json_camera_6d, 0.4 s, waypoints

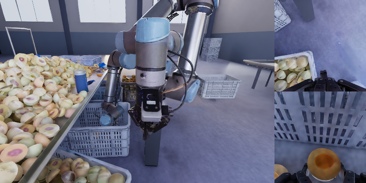R -254 349 1173, -12 50 86, 98 -6 17, 64. L 29 138 416, -2 93 37, 86 21 -47, 0. Camera 804, 1 -93 -38
{"right": {"position": [-0.254, 0.349, 1.173], "rotation": [-0.138, -0.864, 0.484, 0.984, -0.063, 0.169], "gripper": 0.064}, "left": {"position": [0.029, 0.138, 0.416], "rotation": [0.515, -0.309, 0.800, 0.857, 0.208, -0.472], "gripper": 0.000}}

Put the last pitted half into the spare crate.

{"right": {"position": [-0.233, 0.308, 1.155], "rotation": [-0.116, -0.866, 0.487, 0.988, -0.053, 0.142], "gripper": 0.076}, "left": {"position": [0.030, 0.138, 0.416], "rotation": [0.516, -0.308, 0.800, 0.857, 0.208, -0.472], "gripper": 0.000}}
